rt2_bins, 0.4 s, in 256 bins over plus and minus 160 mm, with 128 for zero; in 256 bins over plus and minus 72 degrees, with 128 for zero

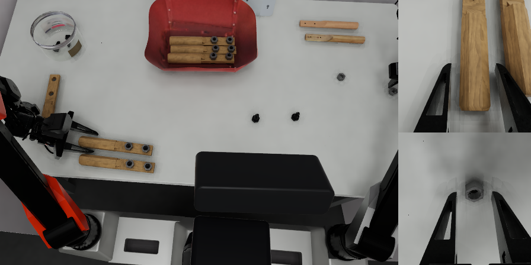R 409 -495 31, 3 -2 -100, -11 -99 1, 31. L 214 328 15, -7 -87 -50, -100 7 1, 41. Camera -41 48 800, 35 0 -94, 4 -100 1

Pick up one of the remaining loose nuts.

0 128 128 119 129 130 129 182 132 132 146 130 130 132 152
